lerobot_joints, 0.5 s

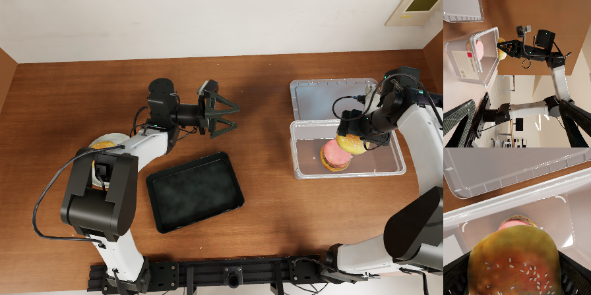R joints -18 99 80 -59 -2 0, 347 -355 141, 22 -3 -98, -30 -95 -3, 78. L joints -14 116 64 43 82 -82, 376 -17 211, -12 -99 0, 1 0 100, 92. Camera 67 26 789, 37 -1 -93, -5 -100 -1
{"right_j1.pos": -17.9, "right_j2.pos": 98.6, "right_j3.pos": 80.1, "right_j4.pos": -59.3, "right_j5.pos": -1.7, "right_j6.pos": 0.0, "right_grip.pos": 84, "left_j1.pos": -14.3, "left_j2.pos": 115.9, "left_j3.pos": 64.1, "left_j4.pos": 43.2, "left_j5.pos": 82.4, "left_j6.pos": -82.2, "left_grip.pos": 100}

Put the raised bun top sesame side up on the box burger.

{"right_j1.pos": -18.0, "right_j2.pos": 102.0, "right_j3.pos": 67.4, "right_j4.pos": -43.9, "right_j5.pos": -1.8, "right_j6.pos": -0.2, "right_grip.pos": 83, "left_j1.pos": -14.3, "left_j2.pos": 115.9, "left_j3.pos": 64.1, "left_j4.pos": 43.2, "left_j5.pos": 82.4, "left_j6.pos": -82.2, "left_grip.pos": 100}
